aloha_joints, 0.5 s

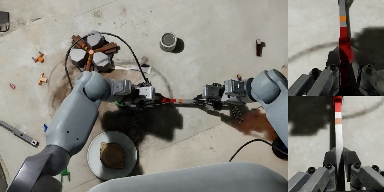R joints -65 53 6 73 -11 5 -55, 315 -193 34, 10 60 -80, 99 -17 0, 11. L joints 46 -79 8 -52 18 -15 59, 333 -84 33, -13 -78 -62, -99 17 0, 16. Camera 117 19 1204, 20 -3 -98, -14 -99 0
[0.811, -1.383, 0.132, -0.899, 0.319, -0.268, 1.037, 0.16, -1.136, 0.932, 0.097, 1.276, -0.192, 0.093, -0.962, 0.11]

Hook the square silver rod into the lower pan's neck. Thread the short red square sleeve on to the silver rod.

[0.811, -1.383, 0.132, -0.900, 0.319, -0.268, 1.037, 0.00, -1.132, 0.952, 0.085, 1.302, -0.203, 0.060, -0.956, 0.00]
